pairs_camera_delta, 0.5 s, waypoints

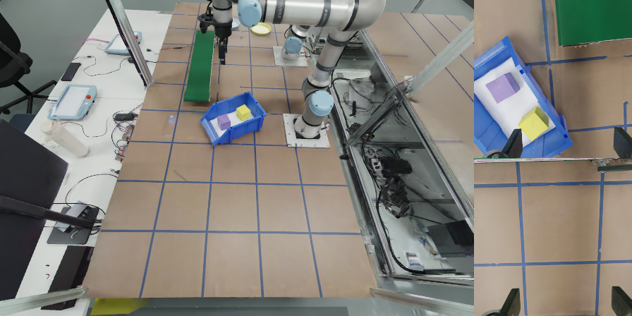R 27 -962 1203, 1 48 88, 2 -88 48, 87. L -62 -478 903, -3 47 88, 8 -88 47, 88. Camera 917, 4 -48 -88

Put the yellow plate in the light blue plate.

R: position x=+61 y=-169 z=+89 rotation rx=+0.2 ry=-7.0 rz=+3.5
